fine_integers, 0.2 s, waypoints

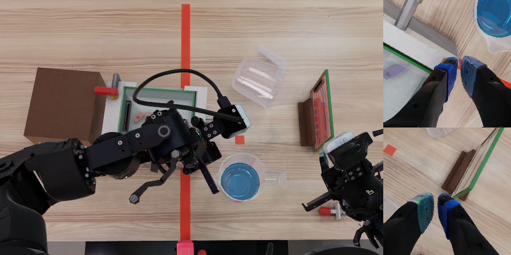R 219 -242 172, 69 22 -69, 46 -87 18, 4. L 232 -41 145, 14 -29 -95, -90 -44 0, 5. Camera 44 -13 896, 29 0 -96, -1 -100 0
21874,-24210,17171,-27560,-7926,-12342,440,23203,-4074,14503,24893,-15584,4164,494

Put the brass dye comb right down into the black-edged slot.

21493,-25861,15239,-28631,-5954,-11133,1190,23405,-4682,16218,24728,-15378,4446,480
